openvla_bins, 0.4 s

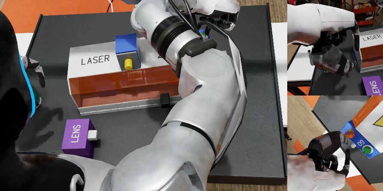R 122 -119 770, 13 59 80, 63 -67 39, 14, tips 10 89 181, 0 119 180, -11 83 117, -28 85 117, -46 87 119. L -207 -4 750, 56 44 71, -38 89 -25, 29, tips 6 -80 184, -4 -126 180, -16 -83 118, -33 -83 117, -51 -87 118. Camera 740, -16 -56 -81

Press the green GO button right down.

132 111 146 136 122 104 54 128 128 128 128 128 128 128 128 128 128 128 128 128 128 128 128 128 128 128 128 128 89 128 128 128 128 128 128 128 128 128 128 128 128 128 128 128
